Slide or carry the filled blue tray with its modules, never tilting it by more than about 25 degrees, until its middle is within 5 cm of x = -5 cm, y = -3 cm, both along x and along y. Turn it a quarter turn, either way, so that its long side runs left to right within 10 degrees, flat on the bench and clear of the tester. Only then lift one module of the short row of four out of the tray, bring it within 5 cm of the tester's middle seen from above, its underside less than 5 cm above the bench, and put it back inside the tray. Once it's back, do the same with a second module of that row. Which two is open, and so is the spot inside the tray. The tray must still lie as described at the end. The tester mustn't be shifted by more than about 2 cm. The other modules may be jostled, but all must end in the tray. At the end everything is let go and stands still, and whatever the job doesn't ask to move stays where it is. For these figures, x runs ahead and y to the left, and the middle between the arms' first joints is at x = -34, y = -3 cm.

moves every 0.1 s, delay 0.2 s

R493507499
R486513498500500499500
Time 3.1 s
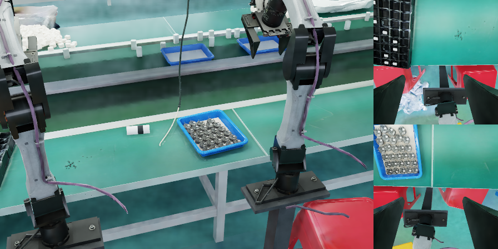C533 R558628538484589542595502532087 L391626486485588545596502528087

R474523494502500497489
R464527490504501497488
R459531486504503497484
R458535487504505496490
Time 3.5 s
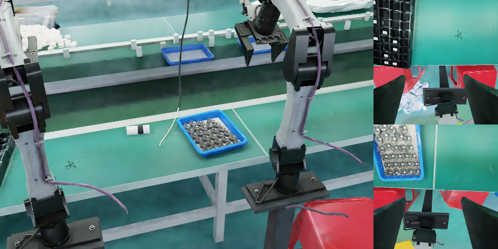C533 R550638537485591540593499537076 L391626486485588545596502528087

R458538488504506496486
R458539489504507496491
R459538490505508496486
R458539492505508496490
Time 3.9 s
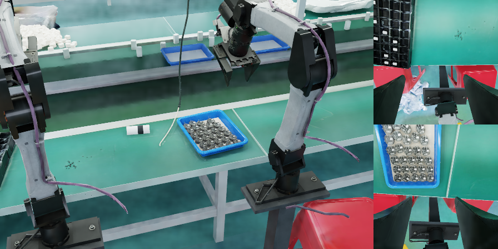C533 R533652533489591541592494539059 L391626486485588545596502528087

R457543493504507495486
R457545494503507494491
R458545494504506495486
R459545494504506495491
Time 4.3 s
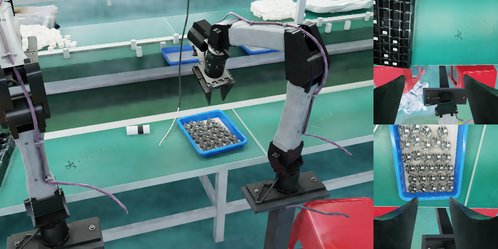C533 R517667529493590544591488539042 L391626486485588545596502528087

R466545493504505496491
R472545494504504497495
R484535495504503498500
R492527497503503499500
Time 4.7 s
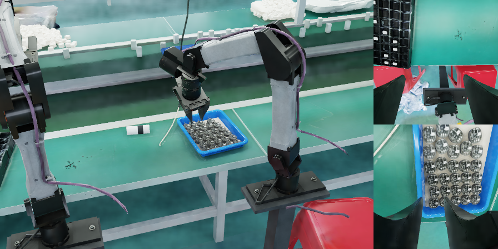C533 R504683527498589546591483538029 L391626486485588545596502528087

R497513499503502500500
R498505501
R498501501
R498500501
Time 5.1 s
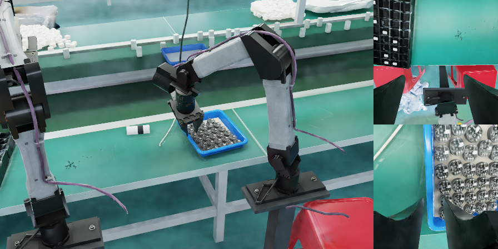C533 R503690525499589547591481537029 L391626486485588545596502528087

R498500501
R498500501
hold
hold
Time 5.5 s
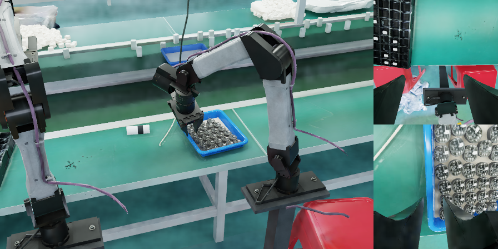C533 R502690526499588548591481536029 L391626486485588545596502528087

hold
hold
R499505497499500498500
R498509495498499497500
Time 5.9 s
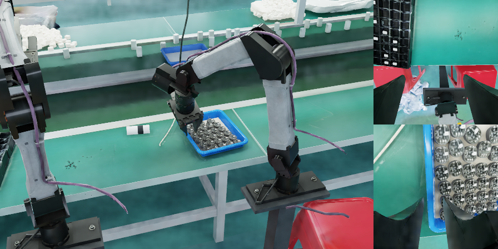C533 R502690526500587548592481535029 L391626486485588545596502528087

R499512495497499496500
R500511496497499496500
R501510497498499497500
R501510498498499497500
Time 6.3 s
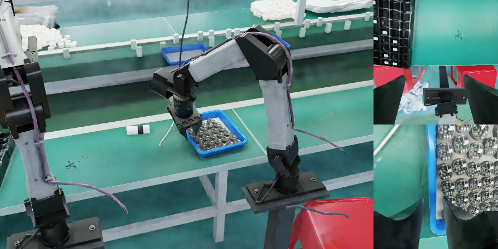C533 R502694524503589546590478537029 L391626486485588545596502528087

R502510498498500497500
R503512498497500496500
R502508499498500498500
R500503500
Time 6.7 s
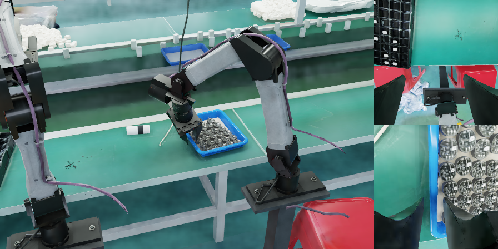C533 R503698523506589544589475537029 L391626486485588545596502528087

hold
hold
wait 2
R499499500500500500472
R499499500500500500472
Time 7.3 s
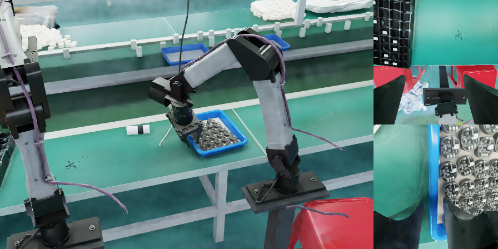C533 R503699523508590544589474538029 L391626486485588545596502528087

R499499500500500500488
R498499500499500501492
R498499500499500501492
R498499500499500501492
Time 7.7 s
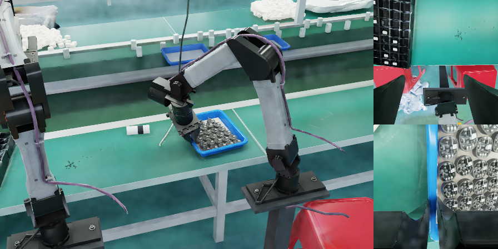C533 R504699523508589544589473537009 L391626486485588545596502528087

R498491499
R497484498499499501492
R494473489499493502492
R490465481501488503492
R487461469502479504492
R485460462504472505492
R491469461504468504492
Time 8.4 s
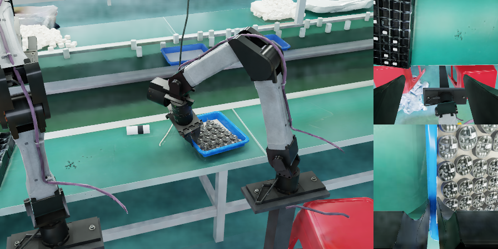C533 R502695516506592540585475547009 L391626486485588545596502528087

R497481461504467501492
R499488466504467500492
R498489469504467500492
R496487476504466501492
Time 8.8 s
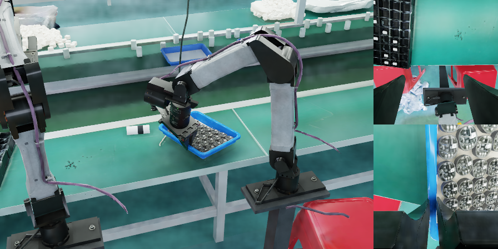C533 R499690501489592539566478572009 L391626486485588545596502528087

R494487481505466501492
R493487487505465501492
R492488490505464501492
R490489496504464502492
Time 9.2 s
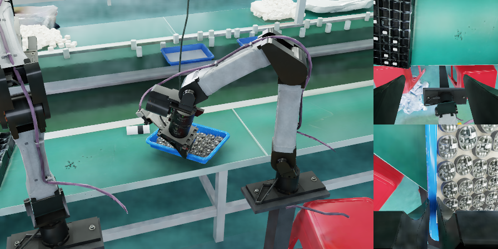C533 R496689492476592532538479590009 L391626486485588545596502528087

R488488499504463502492
R487490504504463502492
R486491508504463503492
R486495511504466503492
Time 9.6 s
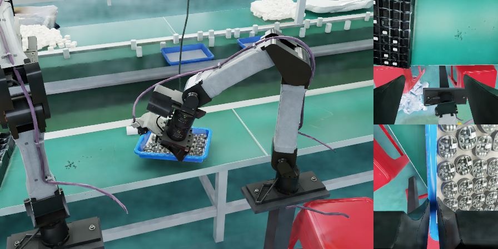C533 R492690490466592521505480598009 L391626486485588545596502528087

R487498513504469502492
R491506510503476501492
R494512508503483501492
R497515505502489501492
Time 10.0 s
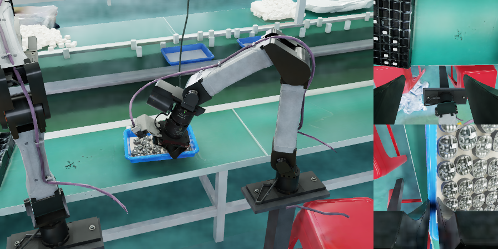C533 R488690492460591511478479595009 L391626486485588545596502528087

R500516504502493500492
R501514504502496500492
R501510505
R502508505
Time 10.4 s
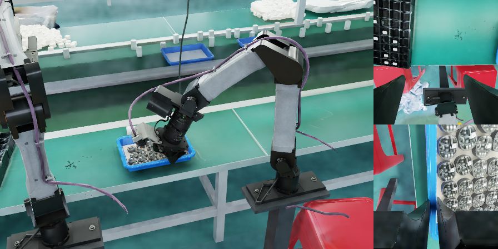C533 R487696493459591508470478593009 L391626486485588545596502528087

R503510504
R504509504
R505507503
R506506502
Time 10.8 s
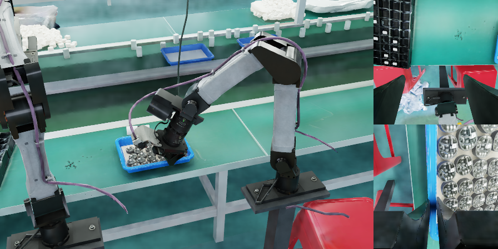C533 R486697493457590509470476592009 L391626486485588545596502528087

R506506502
R506506502
R505506501
R505505501
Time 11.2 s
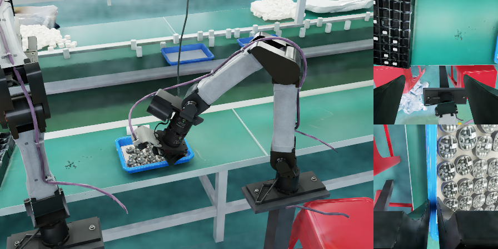C533 R486698494457590510469475592009 L391626486485588545596502528087

R504504501
R504504501
R503503500
R503503499
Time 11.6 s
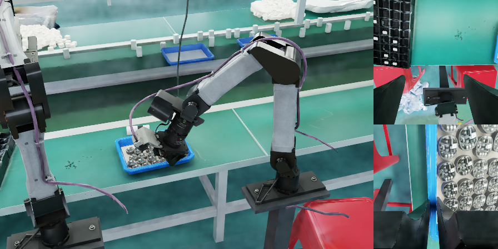C533 R487698494457590510468475591009 L391626486485588545596502528087

R503502499
R503502499
R502502499
R502502499
R503502497499502500514
R504502495499502499514
R500491494500501502520
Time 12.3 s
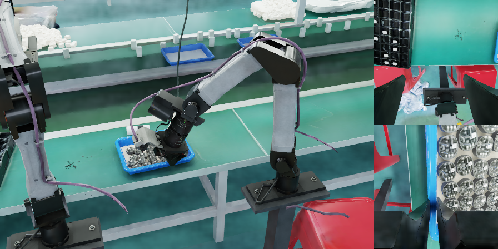C533 R487699494458590509468476592011 L391626486485588545596502528087

R493476495502498506510
R490459496503498509507
R484443498505497513500
R462442512502503514506
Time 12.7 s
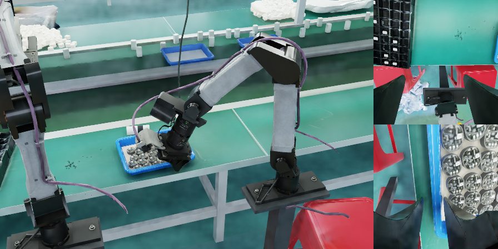C533 R491699493461592508471480594031 L391626486485588545596502528087

R442448524499508514505
R430461534495513511507
R434477535492515506505
R434481535491516504508
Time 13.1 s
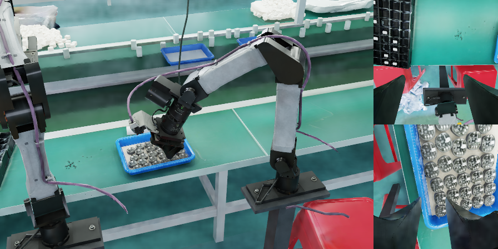C533 R480688499455589509483481597037 L391626486485588545596502528087

R431478535491517505505
R434481530492515506506
R440487525493513505500
R459495512496507503500
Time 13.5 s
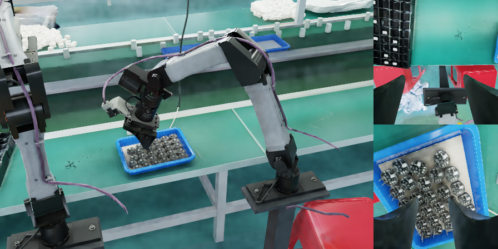C533 R462689511460592506503495600046 L391626486485588545596502528087

R472499502499502502500
R482493497501499503500
R482485499503497505500
R482481499504496506500
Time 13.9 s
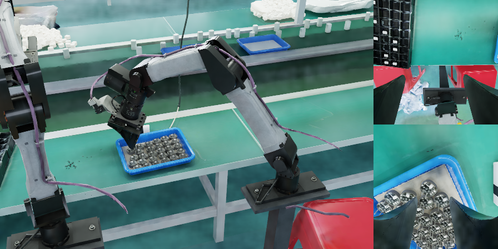C533 R456695514464593502513503599048 L391626486485588545596502528087

R483480500505496506500
R484481500505496505500
R484481500505496505500
R488484500505496504500
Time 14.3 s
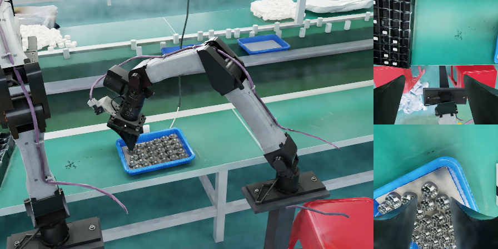C533 R455694514463593502513503599048 L391626486485588545596502528087

R493491499504497502500
R496494498503497501500
R497494499503498501500
R498495501
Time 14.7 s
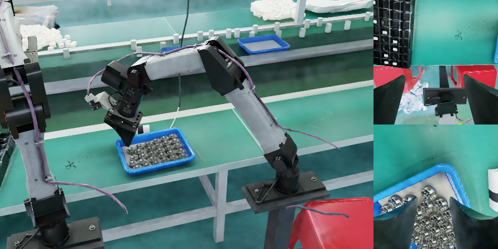C533 R453691514460592503511501599048 L391626486485588545596502528087

R499496502
R499496502
R499496501
R499497500
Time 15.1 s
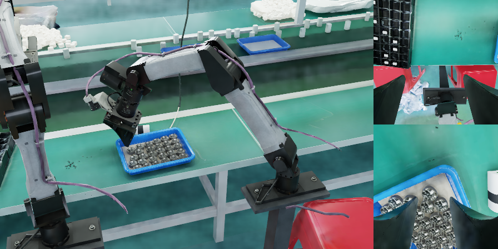C533 R452691514461592504510499599048 L391626486485588545596502528087

R499497500
R499497500
R499497500
R499497500
R499497500
R499497500
R500497500
R500497500
R500497500
R500497500
R499500497499500500489
R499504495499499499489
R499507494499499499493
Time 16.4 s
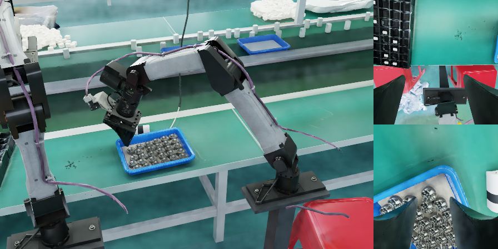C533 R452691515460592505510499599044 L391626486485588545596502528087

R500511494499499498500
R502514495498499497500
R504519496498500496500
R505522497497500495500
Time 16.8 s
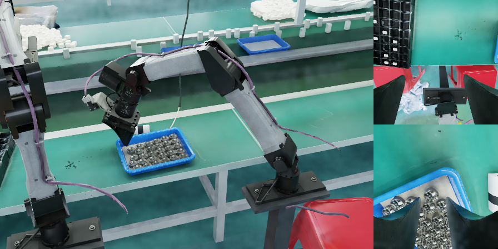C533 R451691513460591504509499600037 L391626486485588545596502528087

R506526497497500494500
R507530496497500493500
R508533496496500492500
R508533496496500492500
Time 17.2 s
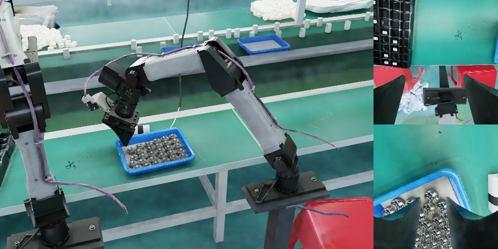C533 R451691513460591505509499600037 L391626486485588545596502528087

R508532496496500492500
R507529496497500493500
R507527496497500493500
R507527496497500493500
R507527497497500493500
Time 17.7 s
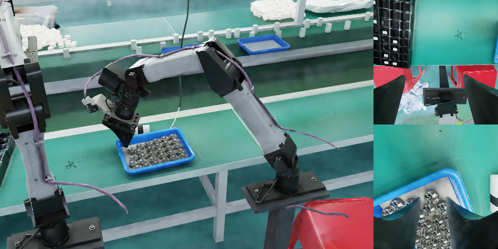C533 R451692513460592504509499600037 L391626486485588545596502528087

R506523497497500494500
R504514498498500497500
R501503499499500500476
R500499499500500500476
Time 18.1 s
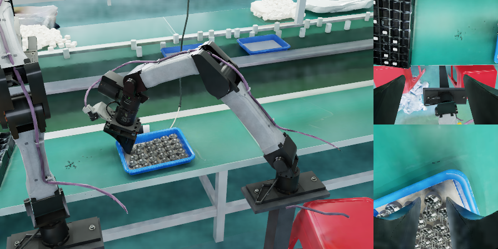C533 R453699512466594502509501600037 L391626486485588545596502528087

R500500499500500500486
R500499500500500500488
R500499499500500500488
R500499499500500500488
R499490500500500503490
R497481501501500505490
R495464502503500508490
R493447503504500512490
R498444521504507510490
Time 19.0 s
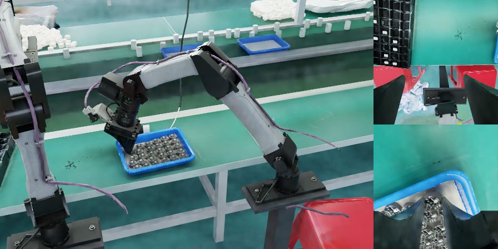C533 R453698512466594502509501600027 L391626486485588545596502528087

R504450538502514506490
R509468555500521500490
R514482570499527497490
R516505568498526494490
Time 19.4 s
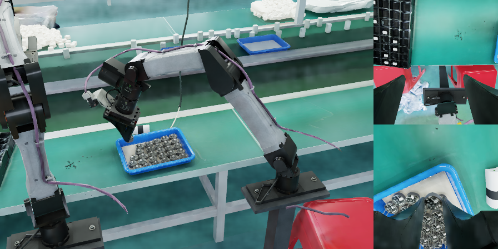C533 R453684518461592506517501599027 L391626486485588545596502528087

R517522559497522492490
R512525540499514495490
R507521527501508498490
R504510516502505500490
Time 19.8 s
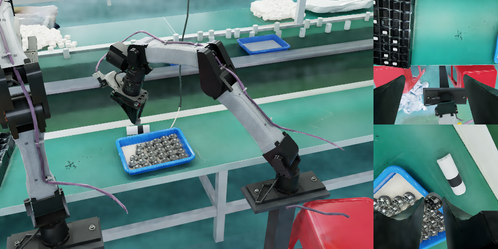C533 R457687537470595511539502592027 L391626486485588545596502528087

R505507509501503499490
R507508507500503498490
R508508507500503497490
R508508507500503497490
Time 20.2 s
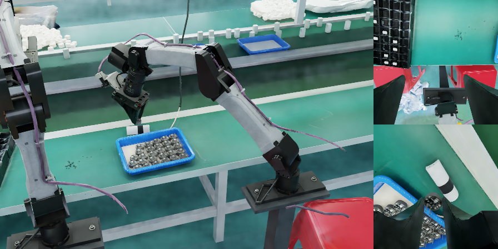C533 R456688539468594512540501591027 L391626486485588545596502528087

R507508507500502498490
R507508506500502498490
R506507505
R504505502
R501502500
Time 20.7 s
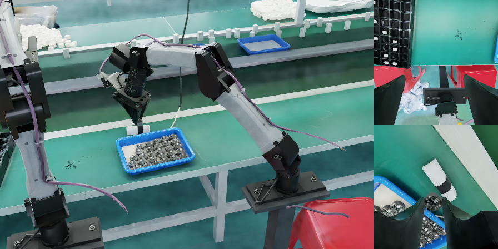C533 R458689540470594513542501591027 L391626486485588545596502528087

hold
hold
hold
R498490499501499502490
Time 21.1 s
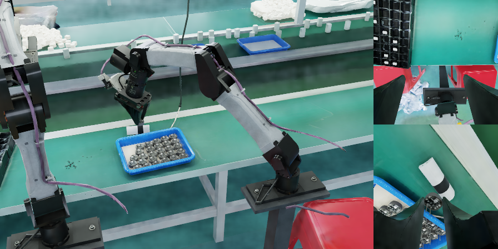C533 R458690541470595513542501591027 L391626486485588545596502528087

R497481498502499504490
R491479479504494506490
R485476461506488508490
R480471443507483509490
R473465431508478511490
R478476440506480508490
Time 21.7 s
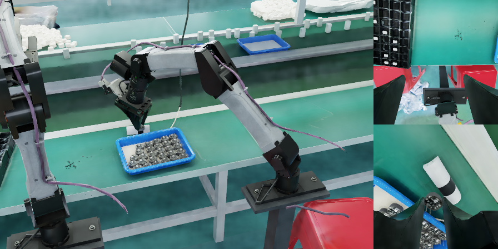C533 R456693533468594513537499593027 L391626486485588545596502528087

R487491452503484504490
R494503474501490500490
R499507487499494498490
R498502495499497500490
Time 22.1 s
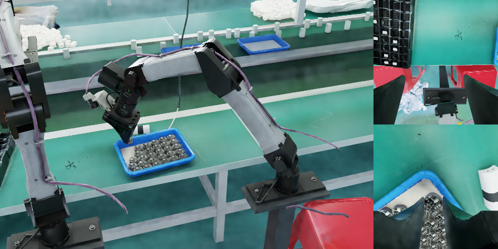C533 R451694516463592511520497598027 L391626486485588545596502528087

R499505496499497499490
R499507496499497498490
R499509496499497498490
R499508496499497498490
